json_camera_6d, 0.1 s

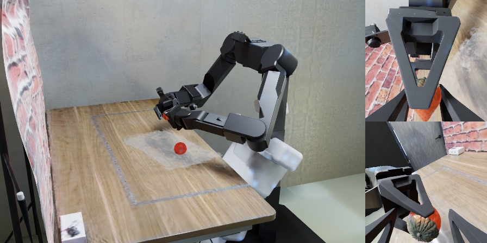R -71 -32 1895, 3 46 -89, -92 36 16, 74. L -70 -28 1896, -60 -13 79, 40 80 44, 38. Camera 792, 0 -94 -34
{"right": {"position": [-0.071, -0.032, 1.895], "rotation": [-0.393, -0.811, -0.433, -0.919, 0.362, 0.156], "gripper": 0.074}, "left": {"position": [-0.070, -0.028, 1.896], "rotation": [0.690, -0.580, 0.433, 0.398, 0.804, 0.442], "gripper": 0.038}}

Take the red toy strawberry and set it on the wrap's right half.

{"right": {"position": [-0.071, -0.031, 1.895], "rotation": [-0.391, -0.808, -0.440, -0.920, 0.358, 0.158], "gripper": 0.064}, "left": {"position": [-0.070, -0.028, 1.896], "rotation": [0.690, -0.580, 0.433, 0.398, 0.804, 0.442], "gripper": 0.000}}
